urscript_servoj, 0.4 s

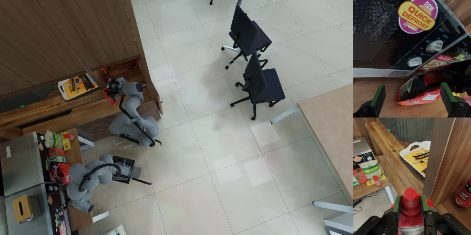R joints -22 -93 -25 -133 7 94 -33, 76 -373 660, 88 4 -47, 5 -100 2, 36. L joints 18 -2 49 -156 -96 117 111, 350 519 186, 93 -10 -34, 16 -73 66, 91. Camera -619 173 2121, 6 -29 -95, -98 -21 0
servoj([-0.3880, -1.6272, -0.4412, -2.3149, 0.1222, 1.6410, -0.5800]) # right
rq_move(153) # right
servoj([0.3184, -0.0310, 0.8534, -2.7305, -1.6781, 2.0349, 1.9365]) # left
rq_move(0) # left

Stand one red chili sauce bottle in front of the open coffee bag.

servoj([-0.3046, -1.6187, -0.4403, -2.3421, 0.2790, 1.5556, -0.6742]) # right
rq_move(254) # right
